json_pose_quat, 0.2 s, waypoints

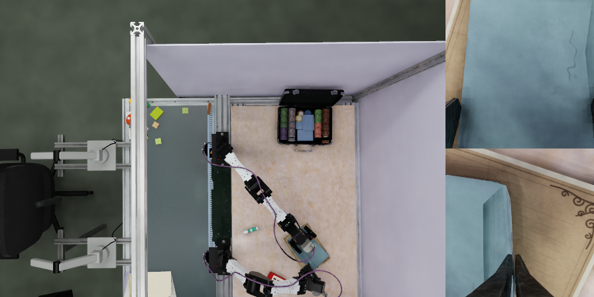R 473 -349 43, 47 1 -88, -69 -61 -38, 1. L 457 -216 33, 63 -61 -48, -70 -72 0, 86. Camera 12 265 2051, -1 2 -100, 100 -1 -1
{"right": {"position": [0.473, -0.349, 0.043], "rotation": [0.112, -0.873, 0.425, -0.214], "gripper": 0.001}, "left": {"position": [0.457, -0.216, 0.033], "rotation": [0.191, 0.798, -0.323, 0.472], "gripper": 0.086}}

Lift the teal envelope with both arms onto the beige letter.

{"right": {"position": [0.472, -0.349, 0.030], "rotation": [0.106, -0.875, 0.418, -0.220], "gripper": 0.000}, "left": {"position": [0.454, -0.216, 0.018], "rotation": [0.184, 0.805, -0.319, 0.465], "gripper": 0.074}}
